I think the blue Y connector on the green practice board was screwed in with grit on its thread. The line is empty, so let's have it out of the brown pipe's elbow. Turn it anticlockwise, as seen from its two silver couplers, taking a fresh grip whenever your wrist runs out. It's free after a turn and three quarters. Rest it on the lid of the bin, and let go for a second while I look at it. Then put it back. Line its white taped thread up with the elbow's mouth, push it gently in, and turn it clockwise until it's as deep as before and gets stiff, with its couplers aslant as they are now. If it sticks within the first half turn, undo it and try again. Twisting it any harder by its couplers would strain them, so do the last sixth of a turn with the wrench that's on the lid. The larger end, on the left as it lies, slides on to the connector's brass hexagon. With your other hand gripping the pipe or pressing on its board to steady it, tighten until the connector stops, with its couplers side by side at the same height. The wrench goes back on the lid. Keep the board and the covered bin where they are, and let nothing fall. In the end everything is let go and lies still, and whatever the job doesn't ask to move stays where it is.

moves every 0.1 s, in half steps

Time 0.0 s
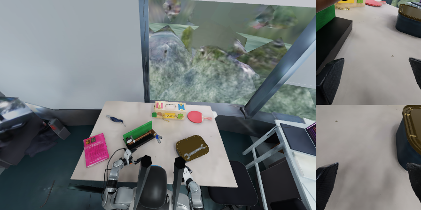C547 R550738323463548580587489547084e565716242 L479734350577522560564482425083e442726276

R491478507507494491500
R481454514513488485500
R465426535527476466500
R456410554538468455500
R446414569544462446500
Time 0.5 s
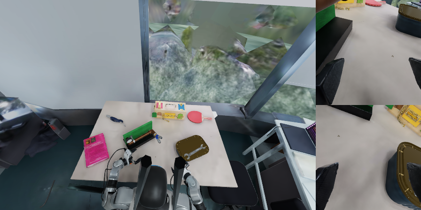C547 R543724331458541581573462557084e572715252 L479734350577522560564482425083e442726276

R442428575543462444500
R443444585543464444500e549456628
R446456591541466444500e531450628
R451474586532472453500
R457488580525478462500
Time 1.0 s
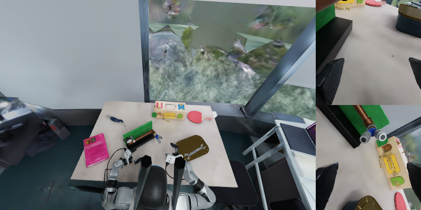C547 R529710350448532579533422553084e580708279 L479734350577522560564482425083e442726276

R469504563516488475500
R478508550511494485500
R492506529505498492500
R502496518506500496500
R505490510
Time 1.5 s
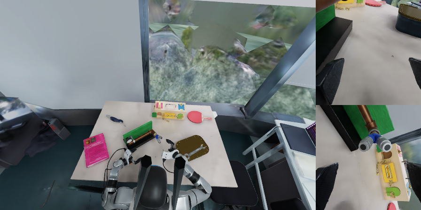C547 R524713357447534577523418552084e577708287 L479734350577522560564482425083e442726276

R507486509506502499500
R505484508506502499500
R505484508506502499500
R505484508
R507488507
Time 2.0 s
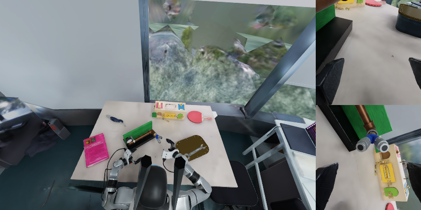C547 R524712357447533578523417551084e577708288 L479734350577522560564482425083e442726276

R504494506
R502498502
hold
hold
R484506519500502500500
R469514535
